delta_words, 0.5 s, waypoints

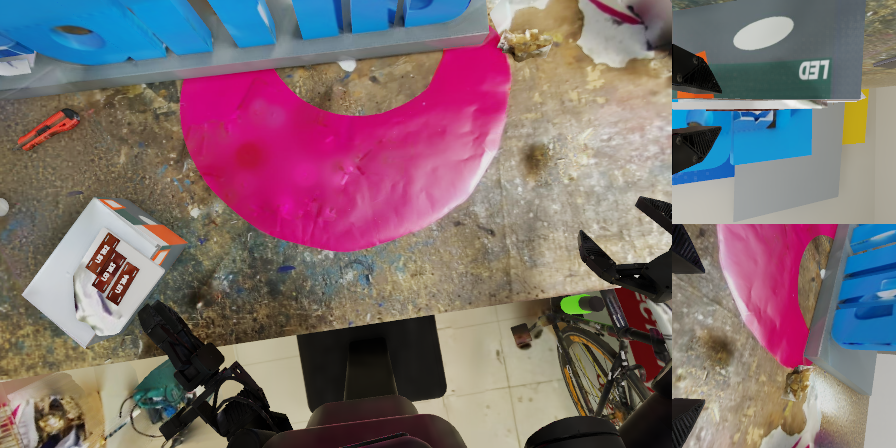R 403 693 28, -41 58 70, 87 0 50, 103. L -383 717 -153, -68 0 74, 0 -100 0, 30. Camera 852, -6 100 1, 100 6 0

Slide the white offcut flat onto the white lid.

L left 10 up 11 away 8 tipaway 0 open 1
